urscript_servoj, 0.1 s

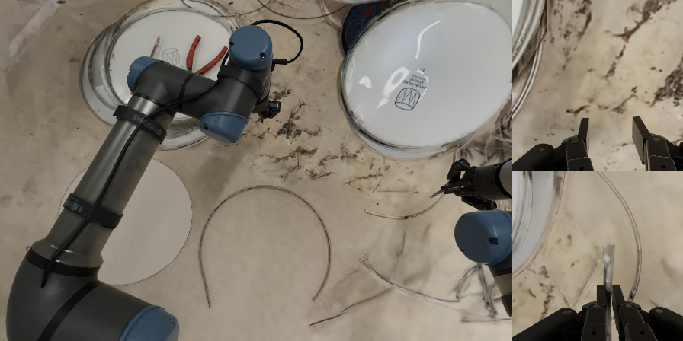R joints -90 -100 -104 -66 90 61, 529 -529 155, -1 0 -100, -88 -48 1, 9. L joints -111 -144 -42 -85 90 -17, 730 -22 113, 0 0 -100, -7 -100 0, 40. Camera 459 -41 794, 17 1 -99, 2 -100 -1
servoj([-1.5644, -1.7414, -1.8185, -1.1519, 1.5690, 1.0587]) # right
rq_move(230) # right
servoj([-1.9349, -2.5066, -0.7260, -1.4778, 1.5728, -0.3051]) # left
rq_move(139) # left

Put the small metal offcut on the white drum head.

rq_move(254) # right
servoj([-2.0710, -2.5432, -0.8034, -1.3644, 1.5742, -0.5286]) # left
